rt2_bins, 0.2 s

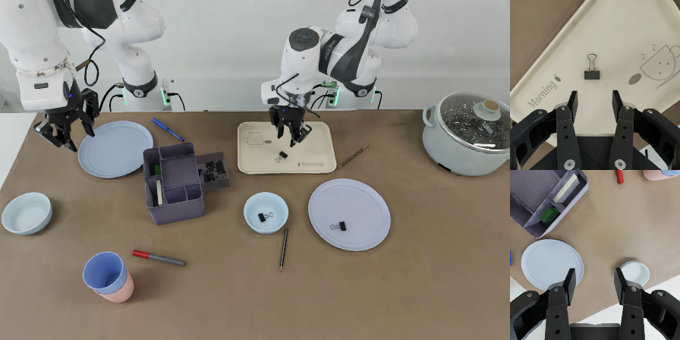R 529 -385 292, 1 -6 -100, 84 -53 4, 48. L 344 100 69, 1 -2 -100, -71 -71 0, 47. Camera 1041 -33 886, -58 3 -81, 3 100 2

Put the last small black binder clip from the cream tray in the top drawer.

0 128 128 128 128 128 128 112 129 128 114 128 129 129 119
